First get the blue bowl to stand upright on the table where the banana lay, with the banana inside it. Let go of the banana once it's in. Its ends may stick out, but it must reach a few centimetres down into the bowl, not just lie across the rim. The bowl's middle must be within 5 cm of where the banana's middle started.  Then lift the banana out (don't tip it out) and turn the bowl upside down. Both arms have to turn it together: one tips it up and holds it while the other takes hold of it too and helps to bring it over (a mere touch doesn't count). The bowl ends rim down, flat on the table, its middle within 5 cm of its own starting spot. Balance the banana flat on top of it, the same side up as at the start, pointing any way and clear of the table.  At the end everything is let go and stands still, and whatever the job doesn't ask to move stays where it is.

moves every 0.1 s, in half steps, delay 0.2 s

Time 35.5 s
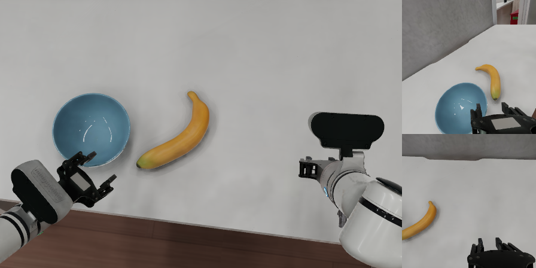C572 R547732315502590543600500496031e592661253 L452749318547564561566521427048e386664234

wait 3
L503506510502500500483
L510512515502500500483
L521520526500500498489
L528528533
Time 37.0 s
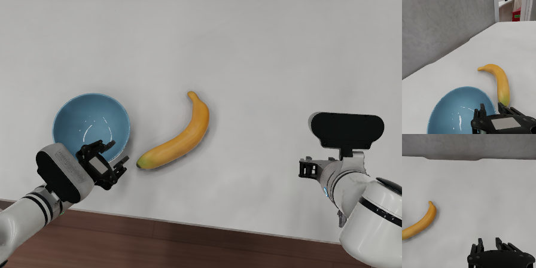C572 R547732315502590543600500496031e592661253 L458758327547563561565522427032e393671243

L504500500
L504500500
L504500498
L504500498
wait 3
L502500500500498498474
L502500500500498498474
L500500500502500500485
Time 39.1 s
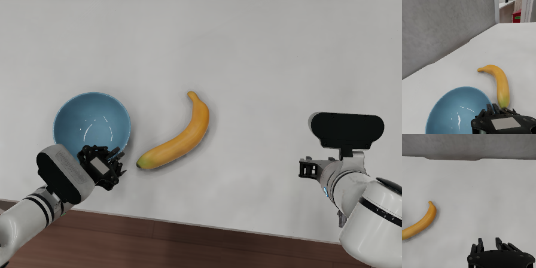C572 R547732315502590543600500496031e592661253 L459758327548562562566521428006e393672242

L522432501471470473495
L527416503462460466495
L534414502461458464495
L532426500461458464495e524524485
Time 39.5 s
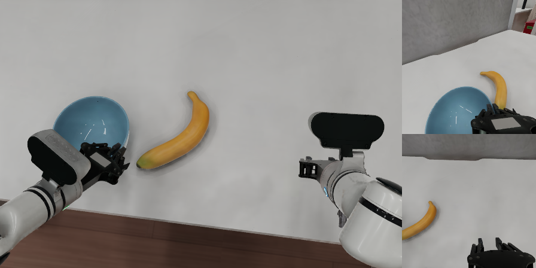C572 R547732315502590543600500496031e592661253 L461749327546566559580497440005e391670242

L532440502462456466495e545542487
L534450502460454465495
L534464500460454467495
L534472502462454468495
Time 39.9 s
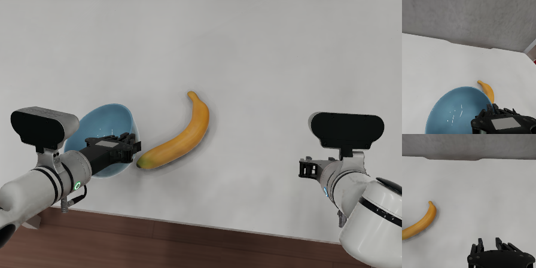C572 R547732315502590543600500496031e592661253 L467735327545571553589462476005e396674242

L536486502462452470495
L534492502462452472495e573534521
L536498500460452472495
L534504502460450472495
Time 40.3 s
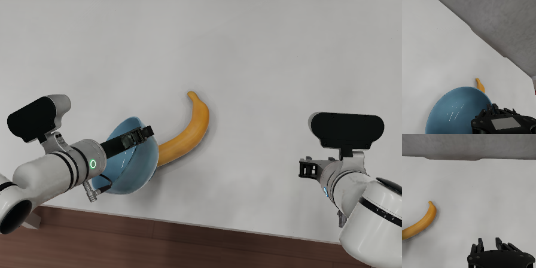C572 R547732315502590543600500496031e592661253 L473731327544576548578441523005e407680245

L534510500463450474495
L536514500463448474495e543506525
L536516498461448474495e536502530
L532516500463450478495
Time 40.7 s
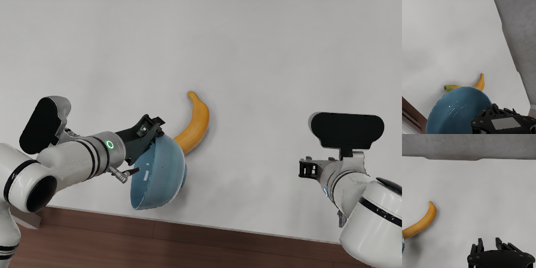C572 R547732315502590543600500496031e592661253 L480732328542580542547441566005e421685250

L532516500463446480495
L536516498463446480495
R496500500494500497500 L538516497463446480495e534494528
R492498499487498495500 L536516498463446480495e524490531
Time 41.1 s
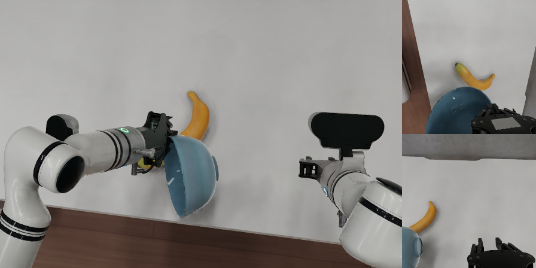C572 R547732315502590543600500496031e592660254 L486736328540585536505459591005e431685254

R480494502481496494500 L530516500466448484495
R478492501475496493500 L530516500464444484495
R474490503473496493500 L536516498464444486495
R474490503473496491500 L534516498466444488495
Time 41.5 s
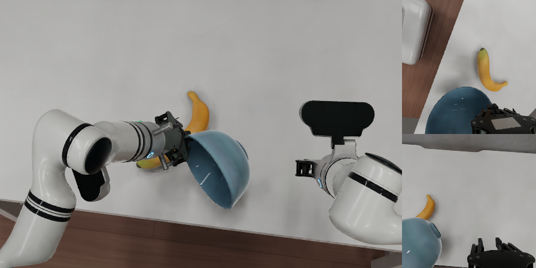C572 R546732314505595531600496497031e587658261 L492740328538588529460488591005e438684260

R474492501473496491500 L532516500468446488495
R474492501473496493500 L532516500467444490495
R476492501477498493500 L530514500471448491495
R478492501479500492500 L530510500475456493495
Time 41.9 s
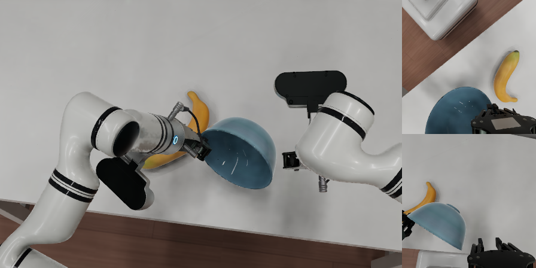C572 R541731313510599509599489503031e575652273 L499744328535591521421517558005e443680266

R482496498483498496500 L520508500483470494495
R488496499492500497500 L514502500490484497495
R494498499 L506502499496492498495e491494513
R496500498 L504500500e487496510
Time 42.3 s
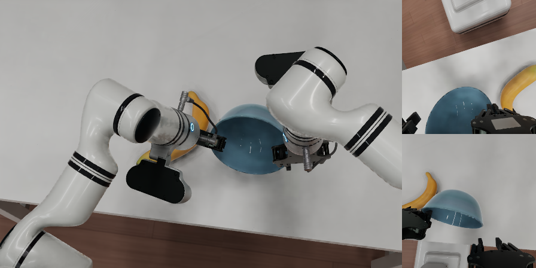C572 R539730313514599499599486504031e566648278 L502746328534592517410526536005e446678270

L496500500
hold
hold
hold
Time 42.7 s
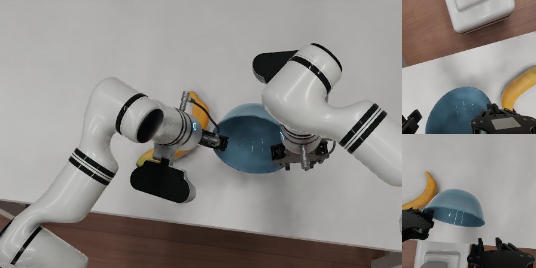C572 R538730313515599498599485504031e564648279 L503746328534592517410527534005e445677272

hold
R495516511498498502500
R491532523
R492540533
R497542539502500500500
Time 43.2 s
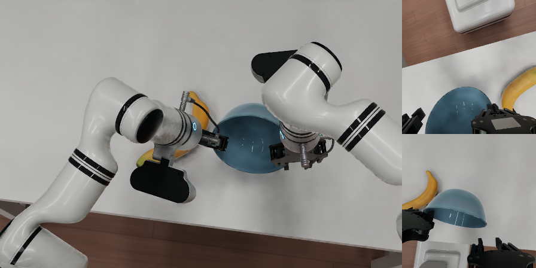C572 R538732315514599497599486506031e563648279 L503746328534592517410527534005e445677271

R500528530
R500514518
R501504508
hold
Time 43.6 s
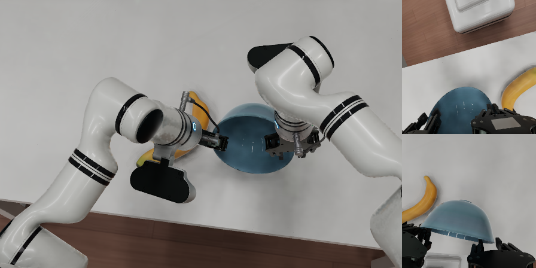C572 R537739321514599498599487506031e556648280 L503746328534592517410527534005e445677271

hold
hold
R500500502500500500474
R500500502500500500474
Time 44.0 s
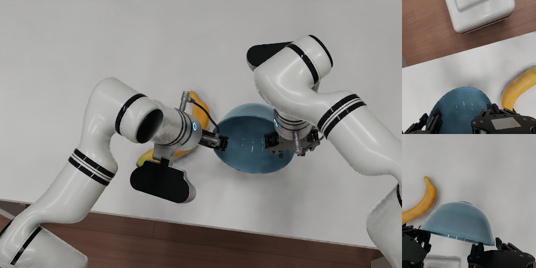C572 R537739321514599498599487506031e555648280 L503746328534592517410527534005e445677271

R498500502500500500485
hold
R496500500
R496500500
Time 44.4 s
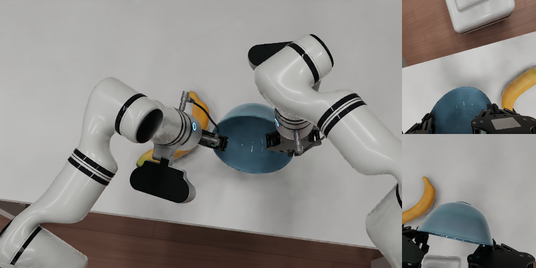C572 R538739321514599498599486505005e555648280 L503746328534592517410527534005e445677271

R496500500
R496500500
R496500500
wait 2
R497498506508500499496 L501500508508500497495
R495494511516500496495 L500498516514502496495
R494490521531500492500 L501494528531502490495e459526461
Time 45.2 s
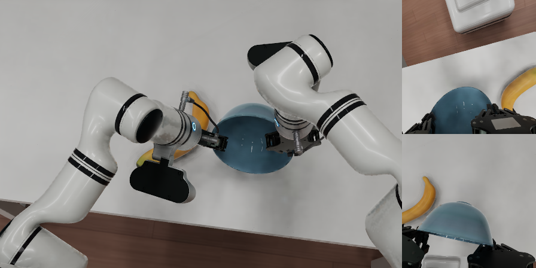C572 R537739322514599499599486505005e556649280 L503746328534592518410527534005e444678270

R495486529545500487496 L501490540545502487495e444536438
R489486529551498486496 L497488545550504484495
R490486531553498486497 L498486547552504484495
R489488529552498484497 L497488545552500482495
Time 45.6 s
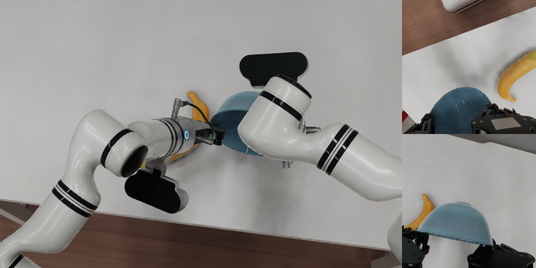C572 R537737327522595524598478497005e561653277 L503744336541582540412523542005e437683262

R489488529552498482497 L497488543552500482495e463510446
R487490528550498484497 L495488541550502484495e470504469
R485492526546500484497 L495486541549504486495
R488494518533500488497 L496492531535500488495
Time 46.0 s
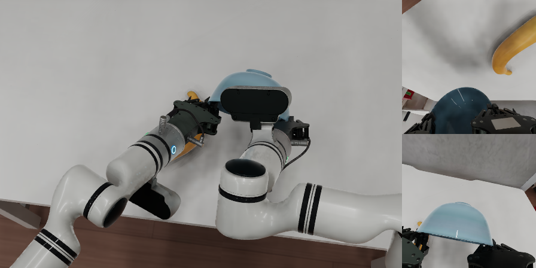C572 R536733334533575558594470485004e558659274 L503740346551555566416515552005e430687249

R491498509521500491497 L498494518523500493496
R497500504511500495497 L501496510512502499496
Re492496503 L504498502
Re499492506 L504498502
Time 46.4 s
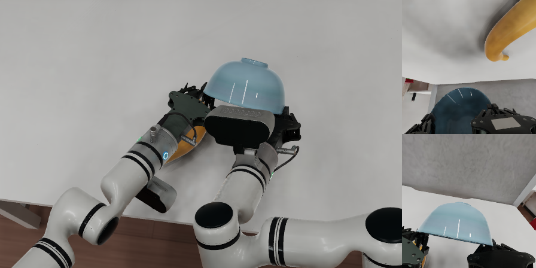C572 R534732338538558572592468477004e551665270 L501739352554535576417509555005e428686249

R498496504 L502496502
R500496504 L502496502
R500498502 L502496502
R500498502 L502496500
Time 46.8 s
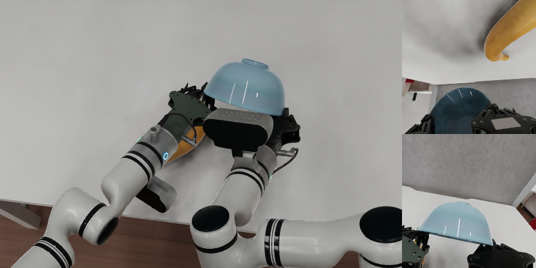C572 R534732338538557573592468477004e550664271 L502739352555535576417509555005e428686250

R500498502 L502496500
R500498504 L502496502
R500498504 L502496502
L502496502
L504496500
L504496500
L502498500
L502498500500500500530
L502498500500500500530
L502500500500500500522
L498504500500500502505
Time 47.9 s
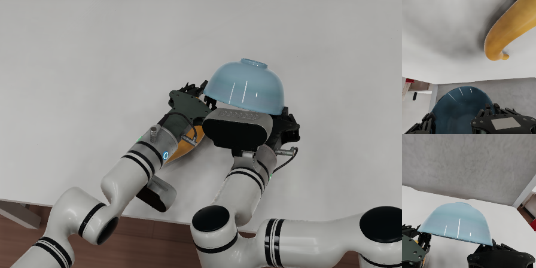C572 R534732338538557573592467478004e550664271 L502738352555534576417509555020e428686250

hold
hold
hold
hold
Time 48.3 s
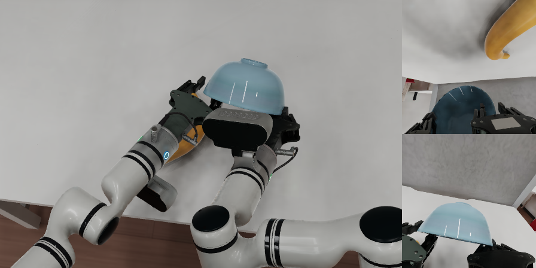C572 R534732338538557573592467478004e550664271 L502738352555534576417508556033e428686249

hold
L493500491
L488500481
R512512501502496500497 L472502467497502504500
R526526501506490499497 L459504459493506511500
R554548500510486499497 L451512458488510522500
R571562502514482498497 L447518458483514528500
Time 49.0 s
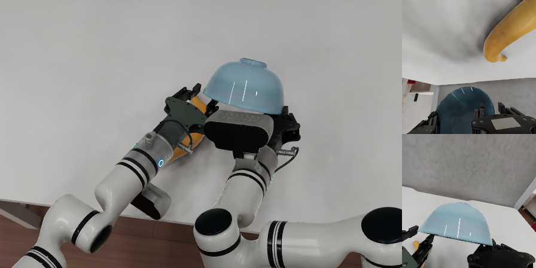C572 R534733339536555575592468480004e552665270 L499738347555536575418507557033e423686246

R581570500511480495497 L449526458482520532500
R581570500511480495497 L452534455480524537500e447474528
R568564500511484495497 L459542457480526537500e464476537
R558560497507488495497 L465546456478524533500
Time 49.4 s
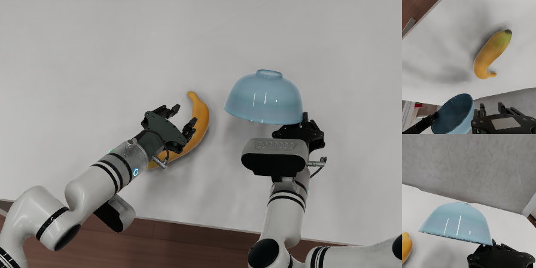C572 R546745340524546585595469490004e563670264 L489743338553557563425497566033e411682248

R532546494504494498497 L465546462480524533500
R517534494 L472540467483522528500
R503522496 L480528480490516519500
R502514496 L484518486493510513500
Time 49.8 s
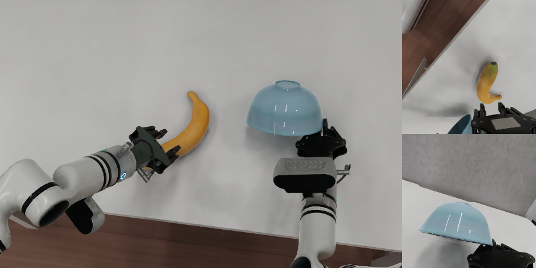C572 R555754340519540590594468495004e565675258 L482752329547577544439493579033e405677257

R502508496 L491508493497504506500e504500503
R502506496 L498504498e505504495
R502504498 L500502498
R502504498
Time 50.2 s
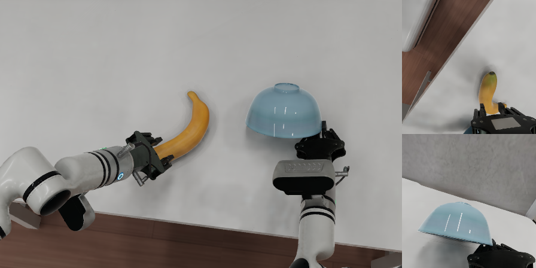C572 R555756340519540590594467495004e563676256 L480755327544582538445491583033e405674261

R502504498
R502502498
R502502496
R502502498
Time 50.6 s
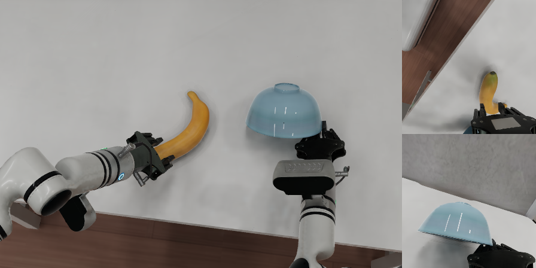C572 R555757340519540590594467495004e563676256 L480755327544582538445491583033e405675261

R504502498
R504502498
R504502498
R504502498
R504502498
R504502498
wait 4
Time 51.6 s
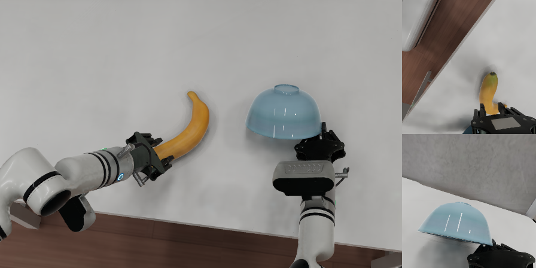C572 R555757340519541589594468495004e563676256 L479756327543582538445491583033e405675261

R500500502500498498540 L500500500500500500521
R500500500500498498540 L500500500500500500521
R500500500500500500532 L500500500500500500512
R498500500500500500513
hold
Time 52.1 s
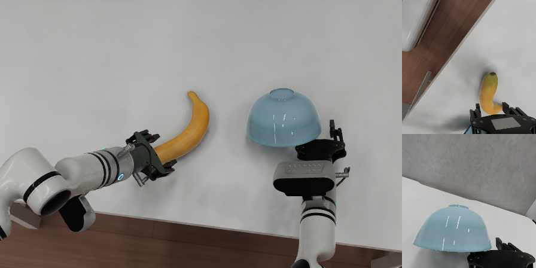C572 R556757340519541589594467496037e563676256 L479756327543582538445491583052e405675261

hold
hold
hold
hold
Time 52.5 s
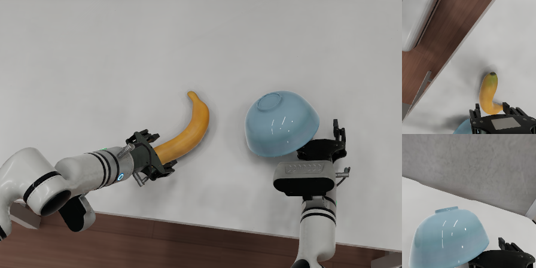C572 R556757340519541590594467495044e563676256 L479756327543582538445491583053e405675261

hold
R497508494497496504500
R497514488495490507500
R498522480491484509500
